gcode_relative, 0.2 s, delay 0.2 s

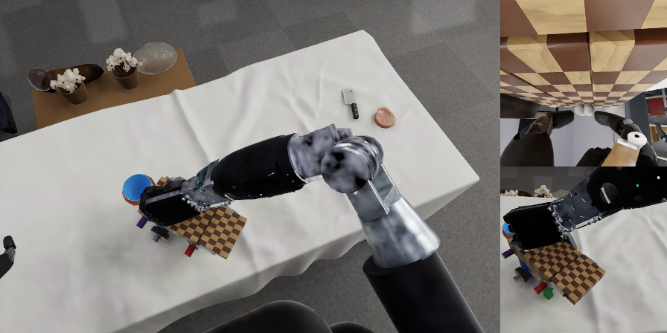R 421 71 138, 68 46 -57, -57 82 -1, 23, tips 27 20 143, 16 65 141, 2 26 75, -14 30 76, -32 34 79. L 474 379 134, 79 -13 -60, 61 5 79, 34, tips -16 19 141, -5 77 137, 6 33 70, 22 35 69, 39 39 70. Camera 125 -7 764, 41 -18 -89, -39 -92 1

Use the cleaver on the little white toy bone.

T1 G91 G1 X-1.2 Y-1.2 Z14.5 A0.0 B0.0 C0.0 S29.9
T2 G91 G1 X0.0 Y0.0 Z0.0 A0.0 B0.0 C0.0 S40.2
